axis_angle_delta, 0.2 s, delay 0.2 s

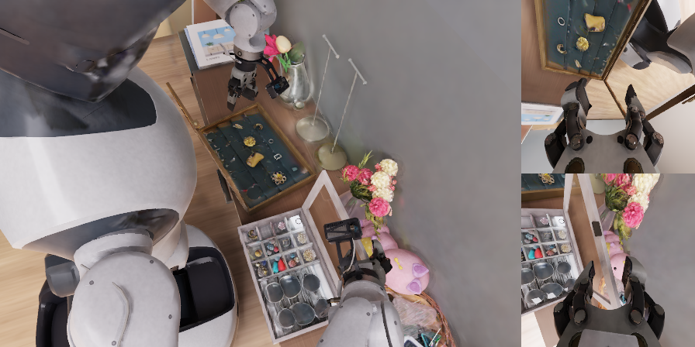R 432 -207 237, 48 60 -64, 87 -23 43, 51. L 290 301 242, -25 -13 -96, -73 -62 28, 64. Camera 140 -361 978, 16 48 -86, 95 -31 0

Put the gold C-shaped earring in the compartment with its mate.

right rotation: 0.88 -0.19 0.43 0.1; gripper: 5.0
left position: 5.7 4.9 -8.1; rotation: 0.50 -0.85 0.19 11.9; gripper: 3.9
